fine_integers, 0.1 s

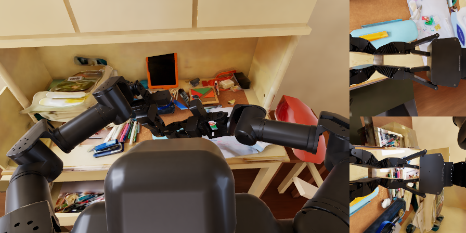R 480 14 123, 22 88 -42, 97 -24 0, 19. L 486 39 113, -10 -41 -91, -97 25 0, 19. Camera -65 -8 803, 68 -1 -74, -4 -100 -3
47990,1433,12316,-17367,-13562,-11124,1947,48579,3927,11339,17003,-21906,3795,1887

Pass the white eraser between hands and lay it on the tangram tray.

47994,1438,12313,-17356,-13556,-11137,0,48593,3930,11339,17003,-21906,3795,3982
